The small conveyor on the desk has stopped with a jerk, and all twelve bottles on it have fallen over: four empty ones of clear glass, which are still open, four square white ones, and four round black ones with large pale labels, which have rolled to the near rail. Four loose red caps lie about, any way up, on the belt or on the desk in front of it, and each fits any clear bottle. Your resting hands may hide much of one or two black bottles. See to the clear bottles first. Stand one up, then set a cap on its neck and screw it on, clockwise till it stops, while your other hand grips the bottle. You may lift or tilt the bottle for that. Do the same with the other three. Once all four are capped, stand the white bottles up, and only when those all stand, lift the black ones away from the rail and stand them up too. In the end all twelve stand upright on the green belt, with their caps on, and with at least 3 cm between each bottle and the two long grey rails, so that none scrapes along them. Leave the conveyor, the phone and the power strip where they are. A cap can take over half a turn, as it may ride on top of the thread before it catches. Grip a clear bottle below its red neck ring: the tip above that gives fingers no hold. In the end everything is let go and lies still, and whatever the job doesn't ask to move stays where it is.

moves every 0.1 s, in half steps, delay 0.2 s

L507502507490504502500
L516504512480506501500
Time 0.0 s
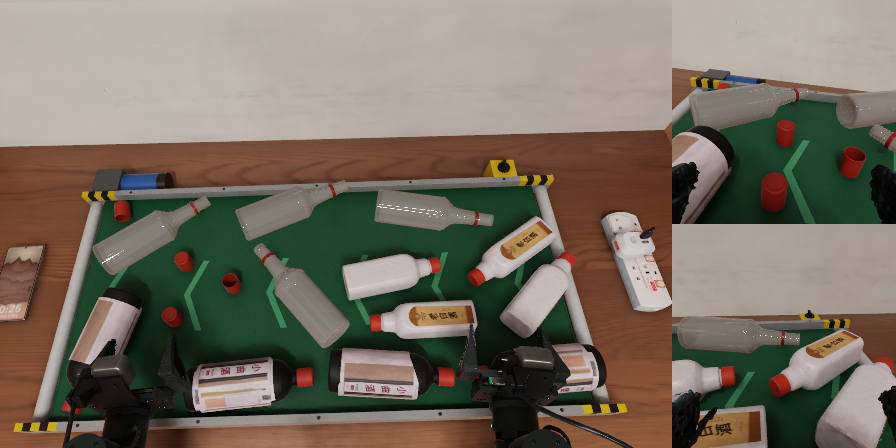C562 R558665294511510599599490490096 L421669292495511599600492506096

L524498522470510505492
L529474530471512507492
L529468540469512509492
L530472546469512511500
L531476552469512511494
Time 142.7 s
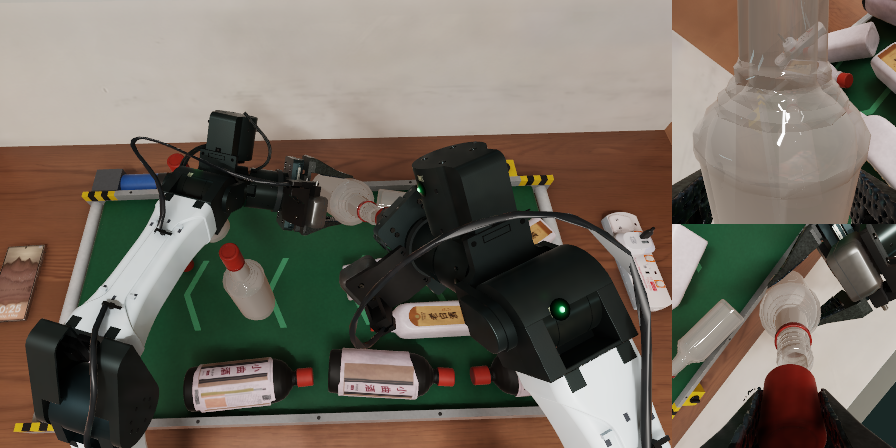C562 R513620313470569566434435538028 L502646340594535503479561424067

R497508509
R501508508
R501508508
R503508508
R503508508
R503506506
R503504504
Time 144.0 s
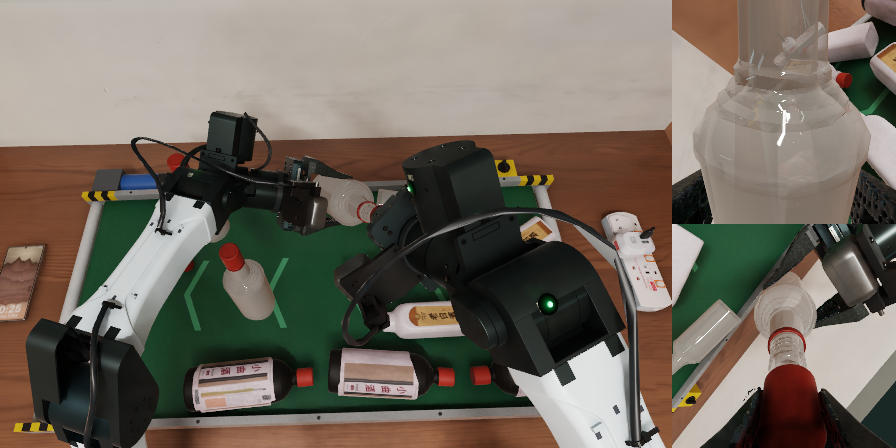C562 R512621314470569566433435537028 L502646339594535503479561424067

R494514511
R494512513 L502498498
R495508509 L502498498
R495506509 L502498498
R495508509
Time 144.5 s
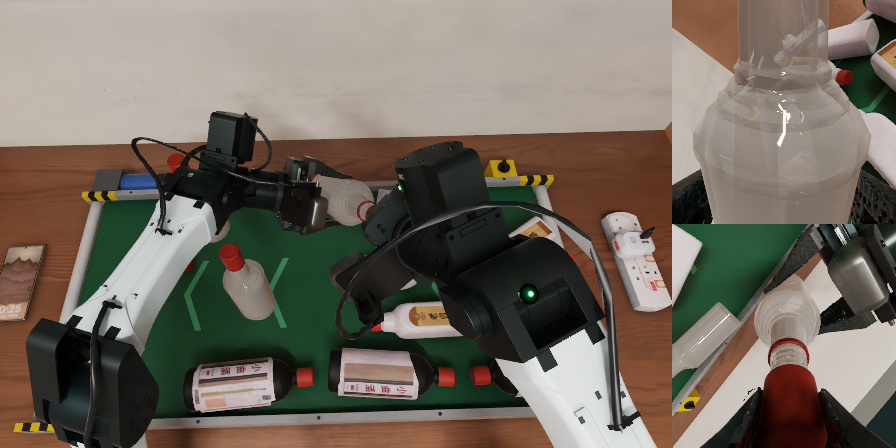C562 R511624316471569566433436538028 L502647340593536503479561423067

R497506509
R499502504
hold
hold
hold
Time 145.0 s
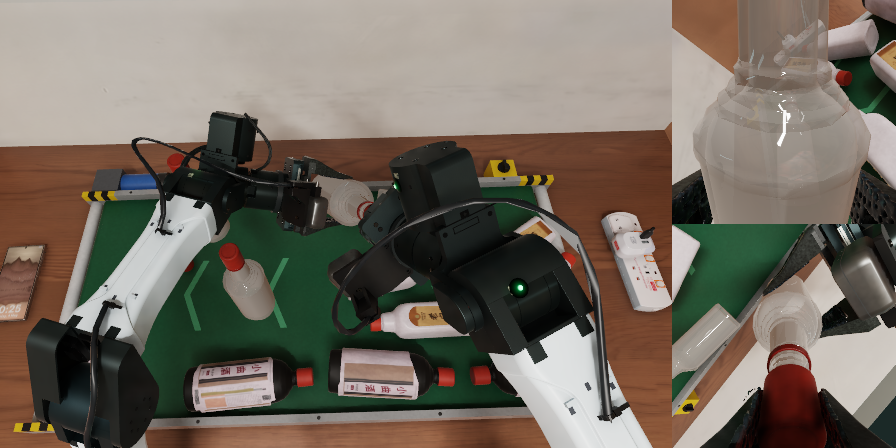C562 R510625317471569566433436538028 L502647340593536503479561423067

R496508511
R491516518
R489522522
R491522520
R491522520 L502496498
R492518515 L505494495
R492520515 L509490490
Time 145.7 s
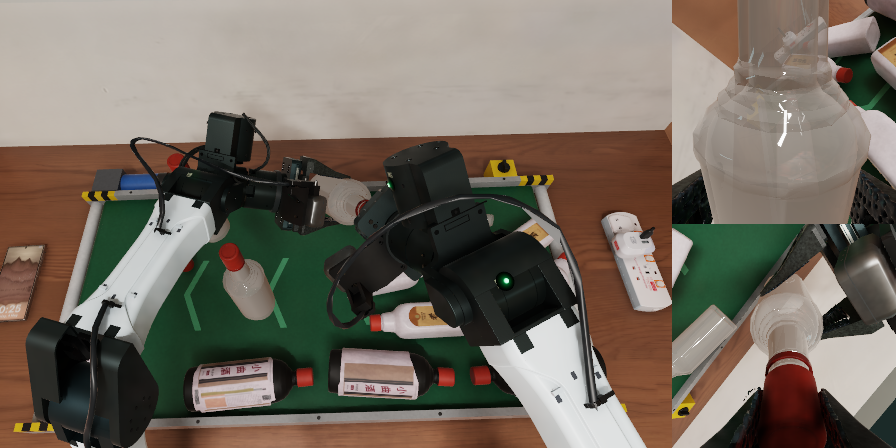C562 R509628320470568567433435537028 L501648341593537504480560422067

R493522517 L511488490
R489526520 L510488488
R489528522 L512488488502506498490
R489528522 L514486486501506496490
R491524520482530527490 L515484481499508496490
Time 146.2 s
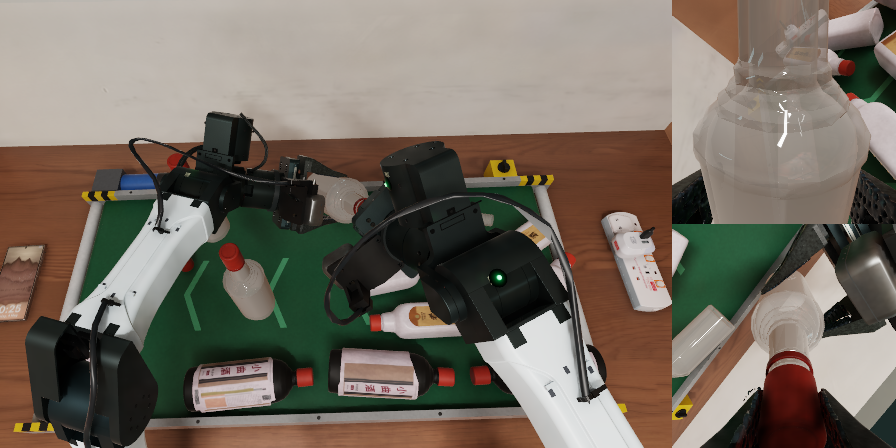C562 R508629321470568567434435537028 L500649342592538506481560423067

R492522515471560556490 L517482479499508494490
R492520515458584578490 L517480479499508494490
R494520513454596589490 L518478477499508494490
R494516513451602595490 L518478477499510494490
R494518513449604598490 L518476477499510494490
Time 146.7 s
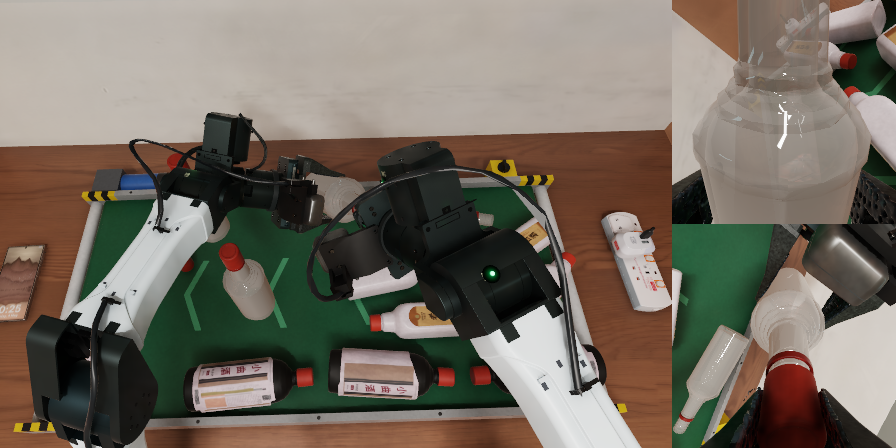C562 R507630322471569567462428558028 L499650343592539507481560423067

R494518513449606598490 L518476477499510494490
R496516513448606600490 L519476479499508494490
R496516513448608600490 L519476479499508494490
R496516511448608600490 L519476479499508494490
R496516511448608600490 L519476479499508494490
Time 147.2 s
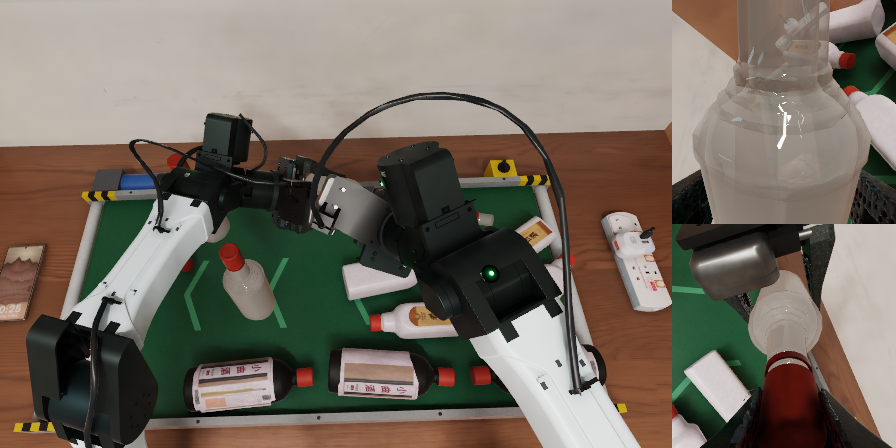C562 R507629322472571565544450574028 L499650343592539507480561423067

R496516511450608600490 L517476481499508494490
R496514511449608598490 L513478484499506494490
R496512511449608598490 L512478484499506496490
R493512509450608600490 L512478484499506494490
R494512511450608600490 L513476484499506494490
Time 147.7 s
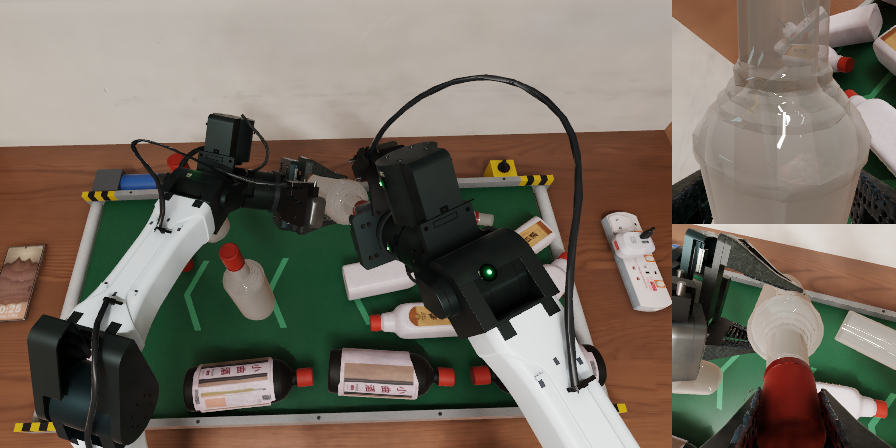C562 R507629323470572562594510532028 L500650342592538506480561423067

R496510511449608598490 L514476486499506494490
R496510511449608598490 L512476486499506494490
R496510511450608600490 L514476486501506494490
R496510511450610600490 L512474486501506494490
R500500500500500500490 L512474488503506493490
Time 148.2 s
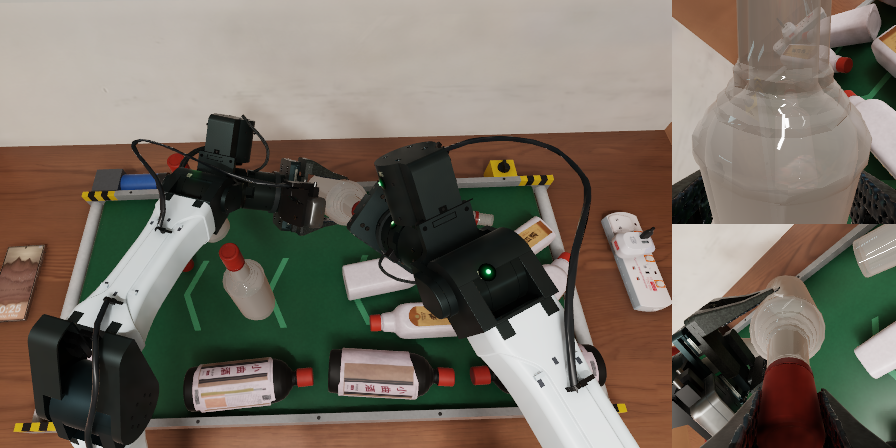C562 R508629324468572561572561467028 L500650341592538505480560422067

R500500500500500500490 L512474488503506493490
R498500500503492493490 L512474488503506495490
L510474488503506495490
L510474488503506495490
R506486487 L510474488503506495490
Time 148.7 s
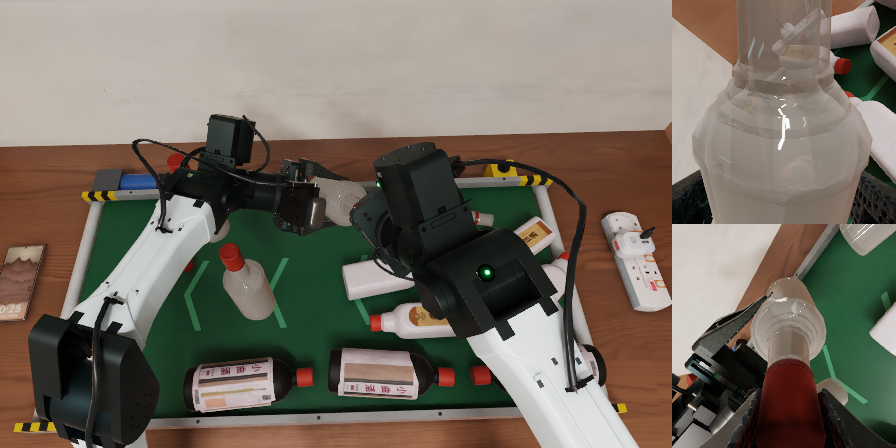C562 R508629324468572562558566453029 L500650341592538505480559422067

R512472474 L510474488503504495490
R510472476500500502516 L509474490503504495490
R504474485503498504516 L500476498505500495490
R499478492503498504514 L491478508506498497490
R499478492 L483490517507490503490
R499478492 L483498519505488507490
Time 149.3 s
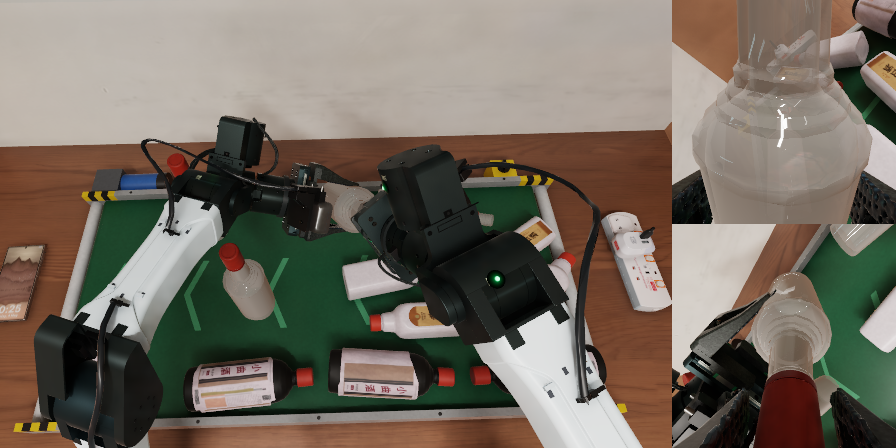C562 R510628322470573561559565451043 L504648337594534498477559423067

R497478494505498503500 L483502519503488508490
R497480494 L485506519501490508490
R499486494 L487510516501492506490
R507472479 L492508512501494504490
R516458463 L497504507
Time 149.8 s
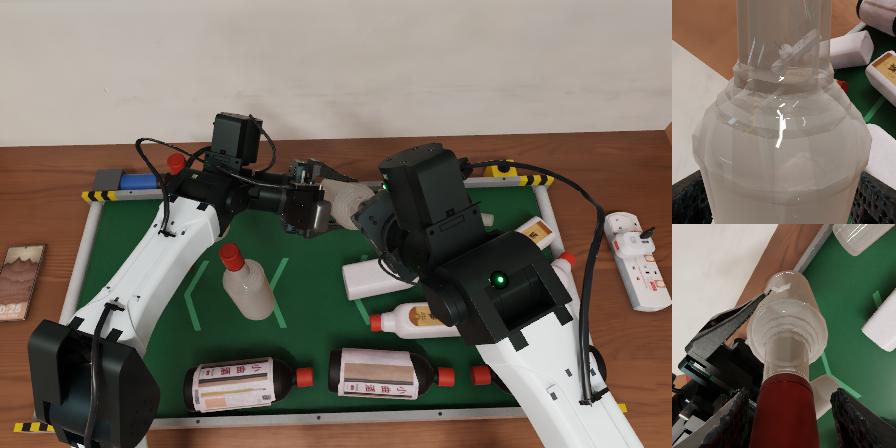C562 R510627321469573561558566452044 L503646338594535501478561424067

R522438452 L494508515496492503490
R526426447505500503500 L486514527490484504490
R523440458 L485516529488482504490
R533474490493512505500 L480526538483474505490
R545506517481524505500 L479534544477466508490
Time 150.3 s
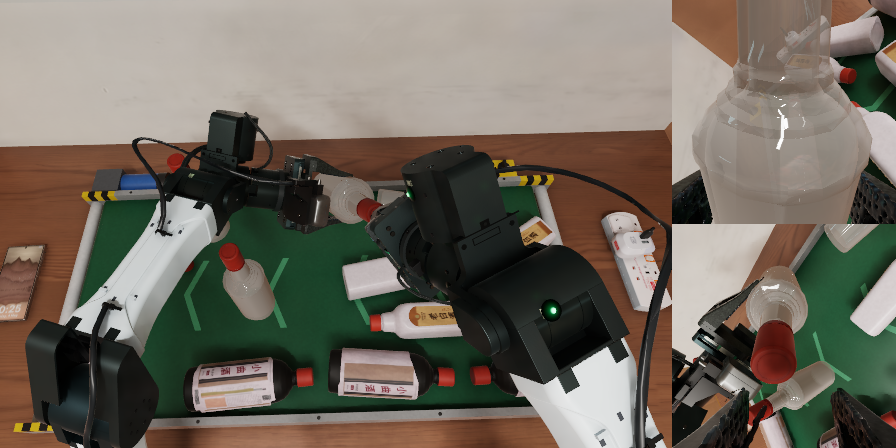C562 R513618313469573561558565452044 L501647341593537506481560423067

R548538547473532507500 L483542543473462509490
R541560566471534507500 L485550541469458509490
R528560556475526506500 L489550530471466509490
R527560552475524506500 L490550524471466507490
R531556554477526506500 L492548526475466506490
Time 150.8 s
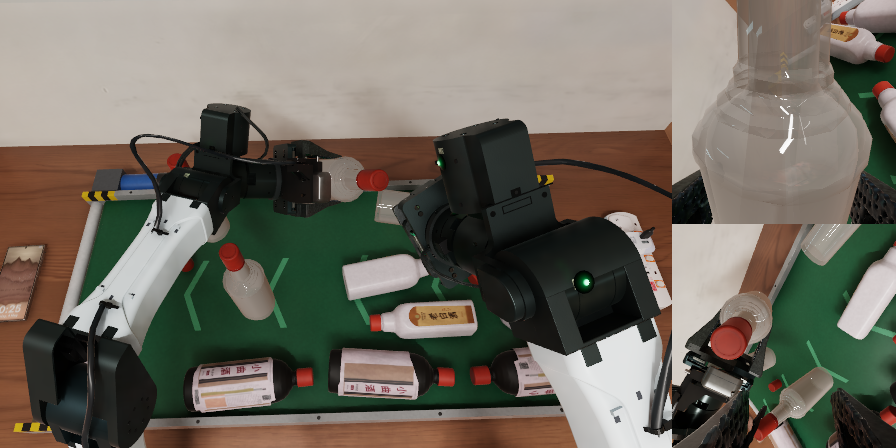C562 R521619316475579556549561437044 L498647350589540522496554416067

R531556554477526506500 L493546521477468506490
R532566558477526506513 L493546521475466506490
R532570560477528506513 L493544521477466506490
R532566558477528506506 L497542519479466506490
R532570560477528506512 L499544516479466506490
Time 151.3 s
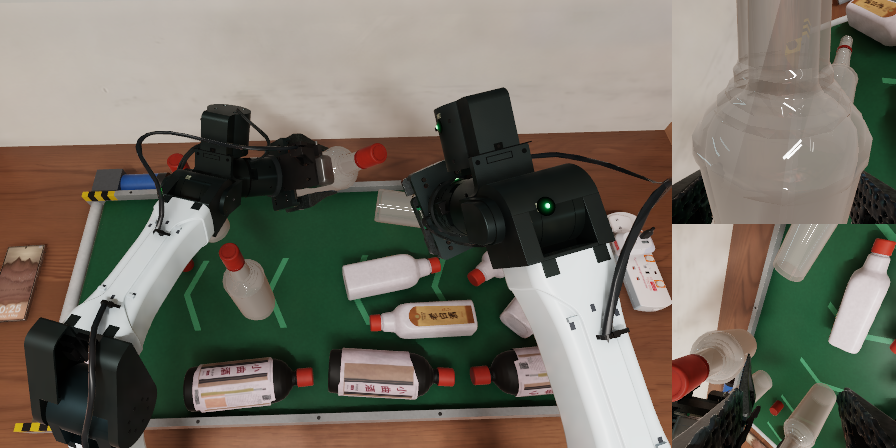C562 R526629326480585548538552423053 L495650357582545535513545412067

R536574559477528506512 L496546515479464506490
R538576557477528506506 L494544515481464505490
R538580555477528506512 L494542513483464505490
R535582553477530508512 L492540513483462505490
R535580551477528508506 L492540512485462505490
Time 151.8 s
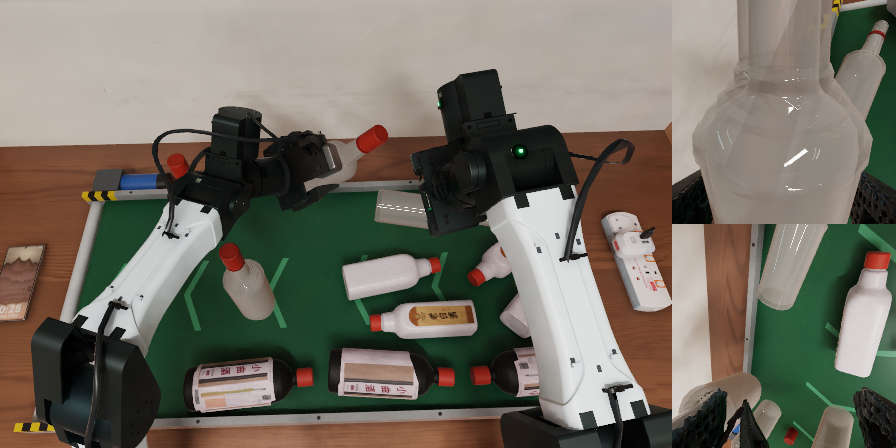C562 R532641337484590539523542412071 L494653361573550546530537412067

R537582551479530508512 L493538509485462505490
R539584550479530506512 L491538508487460504490
R537584549479528506506 L491534506488460504490
R538588546479528506505 L488536502488458502490
R540592544479530508505 L486534498490456502490
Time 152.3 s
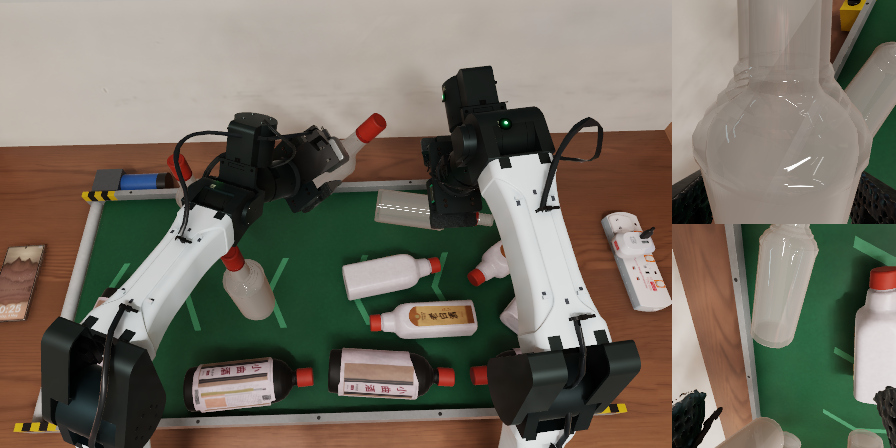C562 R537654347486594531507532406090 L494657363562555556548531418067

R537584538481528507500 L485528496494458501490
R536582535481526505500 L484532490496452499490
R536582533481526505500 L481536483500448498490
R528564524485520505500 L480544465503444495490
R522548511488514504500 L478550451507442493490
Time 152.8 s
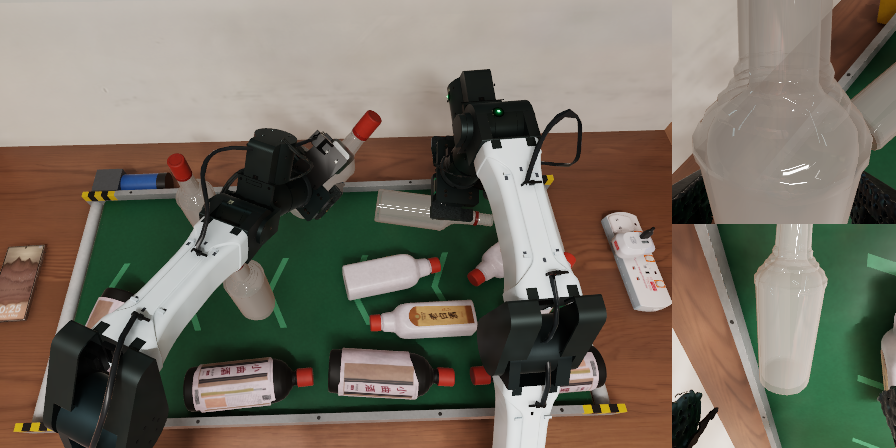C562 R543667356486596524493523403095 L493661363549555567566527430067

R515530504492510501500 L473548448511442490490
R512522500494508501500 L466544453514442488490
R514522500494506501500 L456530469518444487490
R514524500494506501500 L450522480520444487490
R512524498494504499500 L448510492522446484490
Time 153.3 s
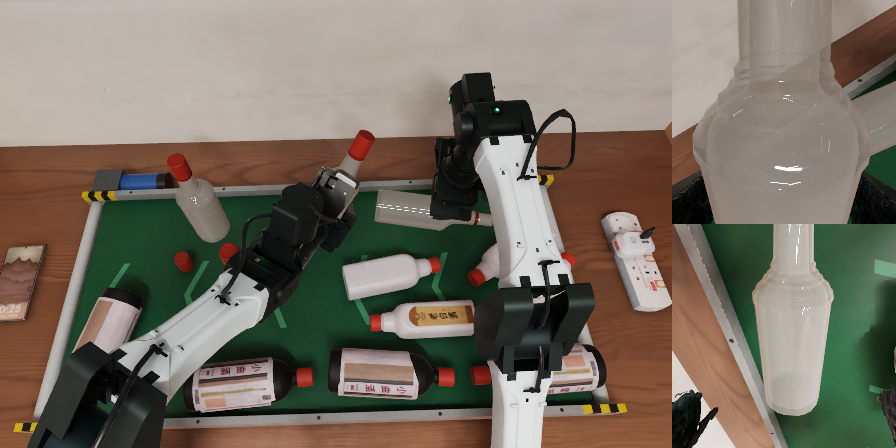C562 R544672358486597521487519403095 L495667354535544583584524452067

R510524498494504499500 L449504496524448484490
R504522497 L450506502526452484490
R502514498 L448516507522452484490
R502506500 L449536511518454485490
L452558514514456488490
